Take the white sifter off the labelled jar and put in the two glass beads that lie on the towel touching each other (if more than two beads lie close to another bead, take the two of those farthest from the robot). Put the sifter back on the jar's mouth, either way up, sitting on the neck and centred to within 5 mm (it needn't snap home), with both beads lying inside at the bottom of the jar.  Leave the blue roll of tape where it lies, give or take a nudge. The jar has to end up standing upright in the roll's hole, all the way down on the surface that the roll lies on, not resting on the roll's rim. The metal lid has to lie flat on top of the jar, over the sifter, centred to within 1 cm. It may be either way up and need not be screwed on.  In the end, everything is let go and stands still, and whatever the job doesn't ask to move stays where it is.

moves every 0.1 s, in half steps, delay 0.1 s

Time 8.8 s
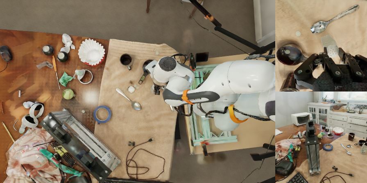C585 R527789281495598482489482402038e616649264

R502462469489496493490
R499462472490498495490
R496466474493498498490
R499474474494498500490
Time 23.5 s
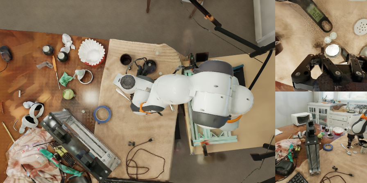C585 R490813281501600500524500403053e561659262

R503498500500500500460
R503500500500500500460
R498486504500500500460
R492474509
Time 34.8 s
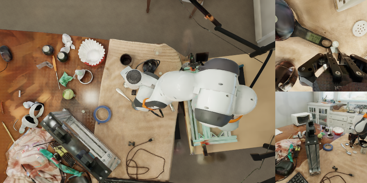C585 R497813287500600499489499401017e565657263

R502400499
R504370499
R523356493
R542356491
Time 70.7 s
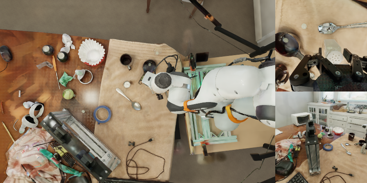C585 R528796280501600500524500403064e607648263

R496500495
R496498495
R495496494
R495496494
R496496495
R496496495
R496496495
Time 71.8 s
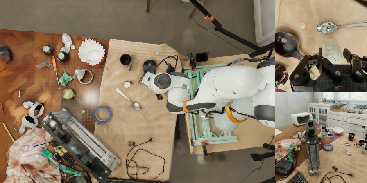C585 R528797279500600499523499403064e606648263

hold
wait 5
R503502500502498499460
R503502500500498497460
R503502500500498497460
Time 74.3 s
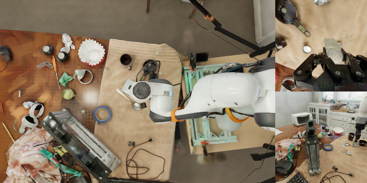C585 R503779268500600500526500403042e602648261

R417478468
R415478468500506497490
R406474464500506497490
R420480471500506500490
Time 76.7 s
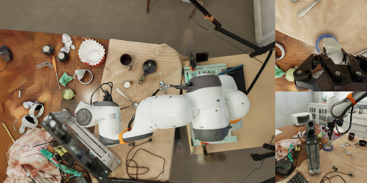C585 R452781244503600500526500404042e557662252

R474534494500506506490
R475530495500506506490
R475528495498506507490
R476530497498506507490
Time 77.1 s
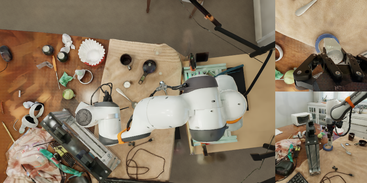C585 R451785244503600501526500404042e554663251

R478532495498506507490
R479532497500506506490
R480528496498506504490
R480520496498506504490
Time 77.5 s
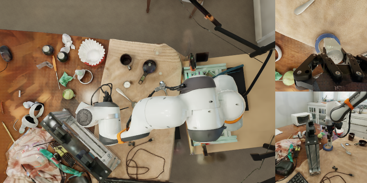C585 R451787244503600501526500404042e553664251

R479514497498506507490
R479512497498506507490
R479512497498506507490
R482512497498506507490
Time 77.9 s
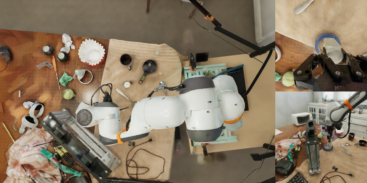C585 R450788244503600501526500404042e553664251

R485512497498506504490
R490508501
R493504501
R496500501
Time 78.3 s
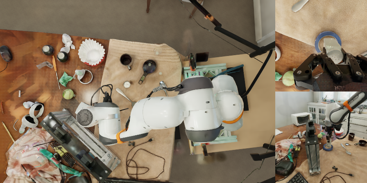C585 R448790243501600500524500403042e552665251

hold
hold
hold
hold
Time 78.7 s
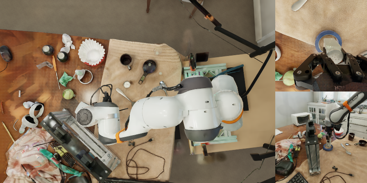C585 R448790243501600500523500403042e551666251

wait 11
R496502501
R489506499
R489514499
R489522499
R489520499
R492522499
R492522499
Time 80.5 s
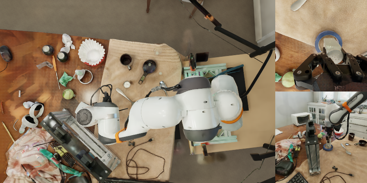C585 R448791243501600500523500403042e550666251

R492522499
R490524498
R489526499
R489524499
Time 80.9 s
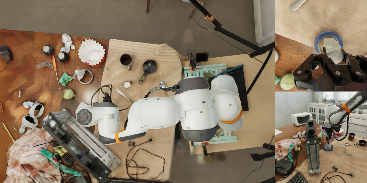C585 R448794243502600500523499403042e549667251

R489518499
R489512499
R489508499
R489506499
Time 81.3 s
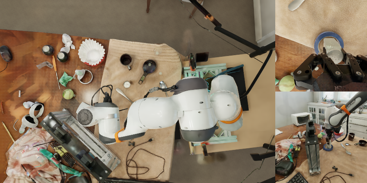C585 R448796243502600500524500403042e548668251

R492506499
R494504500
R497502500
R497500500
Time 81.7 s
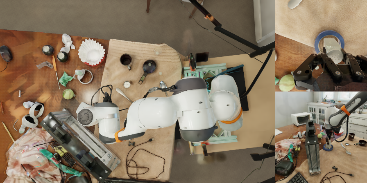C585 R447796243501600500523500403042e548669251

hold
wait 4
R500500500500500500524
R500500500500500500524
R500500500500500500524
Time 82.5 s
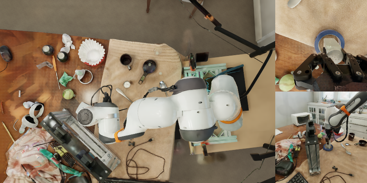C585 R447796243501600500523500403045e548669251

R503500500500500500518
R503470500500500500508
R503438500
R507396502
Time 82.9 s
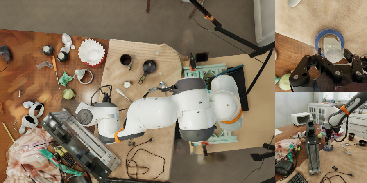C585 R446795243500600500523500403067e548668251

R515362505
R542380530
R564412553
R573452564
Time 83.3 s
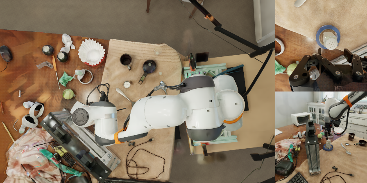C585 R444780244498600499523499403067e553664252

R585498572502498493500
R588524572503498495500
R588536572
R584540570
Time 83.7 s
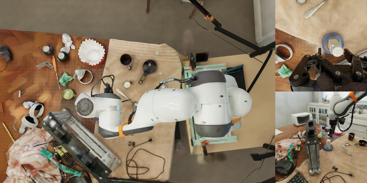C585 R452779254500600499523499403067e559660255

R582540572
R581536570
R581534570
R581534570
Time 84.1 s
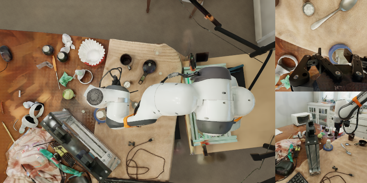C585 R461786264501600499523499403067e561658258

R581532567
R580534566
R579534564
R576534561
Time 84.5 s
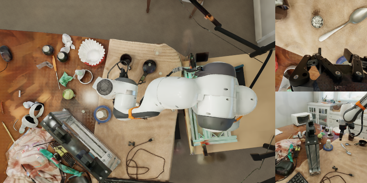C585 R468792273501600500523499403067e563658260

R559520542
R553518534
R545514528
R543514526
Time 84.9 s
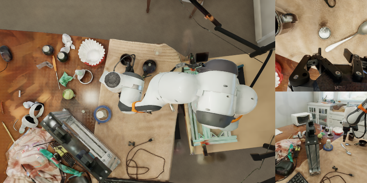C585 R476798282501600500523500403067e564657263

R542514527
R535508520
R531508515
R526508512
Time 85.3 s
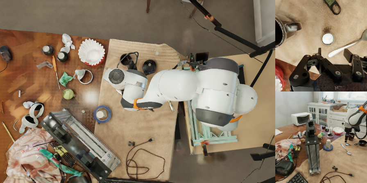C585 R480801286501600500523500403067e564657264

R525510510
R525512510
R523514512
R524514513
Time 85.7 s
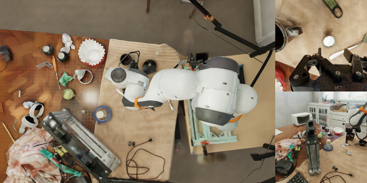C585 R481802287501600500523500403067e564657264

R520512512
R518510508
R514506504
R513504502
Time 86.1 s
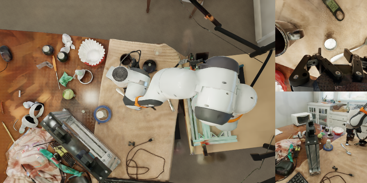C585 R482803289501600500523499403067e564658265

R513504502
R513504502
R511504501
R508500501
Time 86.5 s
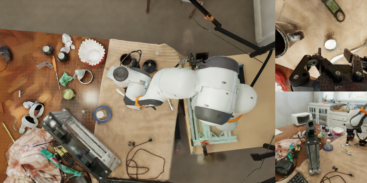C585 R483804289500600500523500403067e564658265

R504498499
R500496497
R499496496
R499494496
R500496497
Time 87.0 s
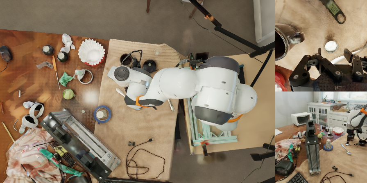C585 R484804289500600500524500403067e564658265

R500496497
R502496499
hold
hold
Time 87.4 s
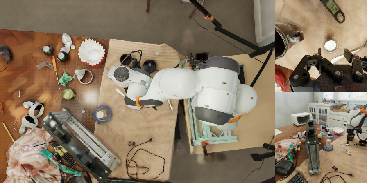C585 R484804289500600500524500403067e564657265

hold
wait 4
R500514500
R500526500
R500534500
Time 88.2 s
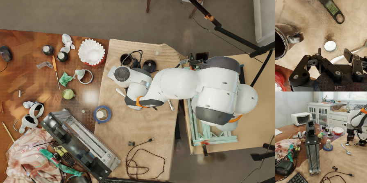C585 R484804289500600500524500403067e564657265

R498540501
R494536502
R493536501
R490534501
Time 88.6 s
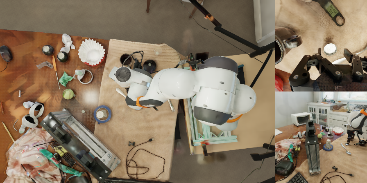C585 R486807289501600500523500403067e563658265

R490534501
R490534501
R489534499
R489530499
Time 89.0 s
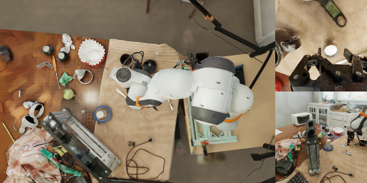C585 R486809289501600500523500403067e561659265

R487524500
R487520500
R487516500
R487514500
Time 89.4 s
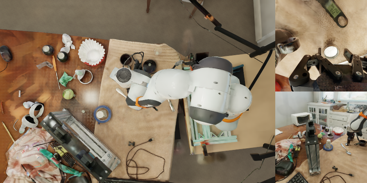C585 R486811289501600500523500403067e560660265

R487514500
R487514500
R490512503
R491508505
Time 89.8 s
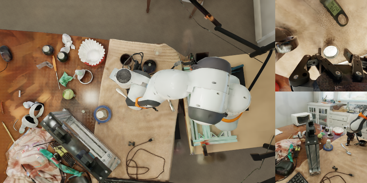C585 R485812288500600500524500403067e559661265

R494502505
R498498504
R500496500
R502496499
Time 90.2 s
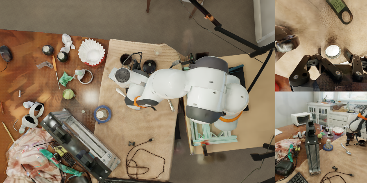C585 R484813289500600500524500403067e557662266

R503496497
R503496497
R503496497
R504496499
R504496499
R504496499
R504496499
R504496499
R504496499
R504498499
R504498499
R504498499
R504498499
R504500499500500497460
R504500499500500497460
R503500500500500497460
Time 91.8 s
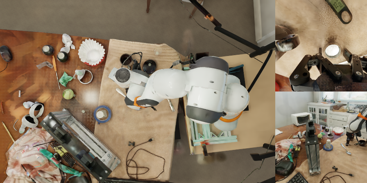C585 R484813289500600500524500403059e558661266

R500500500499500498460
R500500500500500500460
R498500501500500500460
R488470486500500500460
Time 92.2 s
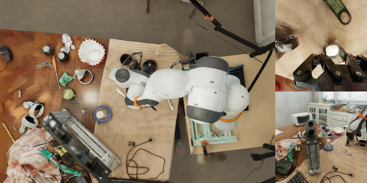C585 R484813289501600500524499403043e558661266

R477438473
R452410444
R430394421
R417394403
